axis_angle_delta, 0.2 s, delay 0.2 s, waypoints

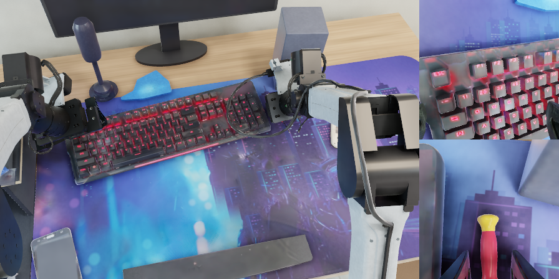R 551 -271 15, 61 9 -79, 14 -99 -1, 33. L 519 177 84, 42 -30 -85, -3 -95 32, 98. Camera -15 4 751, 56 -11 -82, -19 -98 0

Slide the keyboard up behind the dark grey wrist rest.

right position: 1.4 0.3 5.9; rotation: -0.05 -0.99 0.11 1.4; gripper: 3.3
left position: 0.0 0.0 0.0; rotation: -0.88 0.45 0.15 0.4; gripper: 9.8
